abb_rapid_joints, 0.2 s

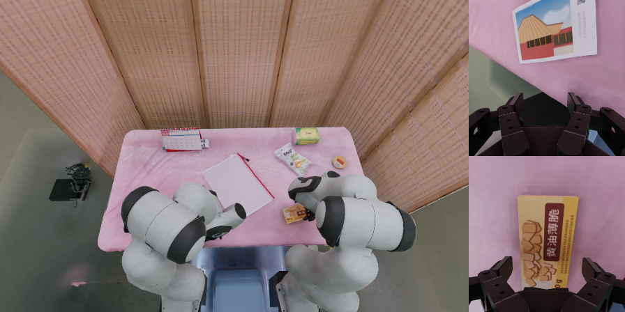R joints -44 3 34 -161 22 156 -5, 339 -297 53, -7 19 -98, -95 -32 0, 85. L joints -13 3 -21 -168 33 133 -129, 181 201 42, -19 59 -78, 26 -74 -62, 57. Camera -92 34 1256, 52 0 -85, 2 -100 1
T_ROB_R: MoveAbsJ [-44.3,3.1,33.8,-160.7,21.7,156.0,-4.5], vmax, fine, tool0;
T_ROB_R: g_MoveTo 85.0;
T_ROB_L: MoveAbsJ [-13.4,2.6,-20.9,-167.9,32.7,132.8,-129.2], vmax, fine, tool0;
T_ROB_L: g_MoveTo 56.7;

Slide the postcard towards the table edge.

T_ROB_R: g_MoveTo 84.6;
T_ROB_L: MoveAbsJ [-9.4,4.1,-17.2,-163.8,37.9,130.0,-124.7], vmax, fine, tool0;
T_ROB_L: g_MoveTo 56.8;
